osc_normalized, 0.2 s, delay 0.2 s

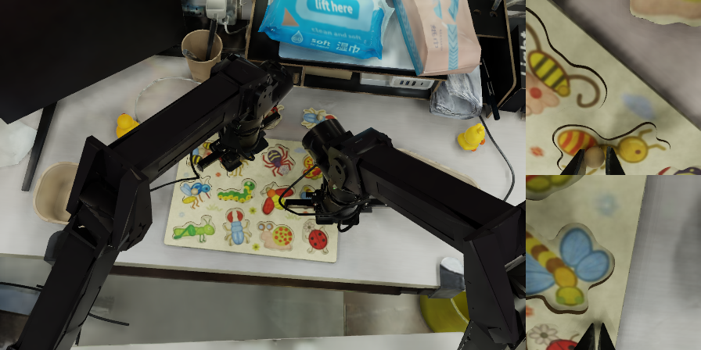R 283 -130 19, 0 0 -100, 4 -100 0, 0. L 391 40 21, 0 9 -100, 64 -77 -7, 15. Camera -3 -2 850, 40 -1 -91, 3 -100 2

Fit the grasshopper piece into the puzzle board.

[0.000, 0.000, 0.000, -0.011, 0.008, 0.000, 1.00, 0.000, -0.001, 0.100, -0.002, 0.003, -0.001, 0.34]
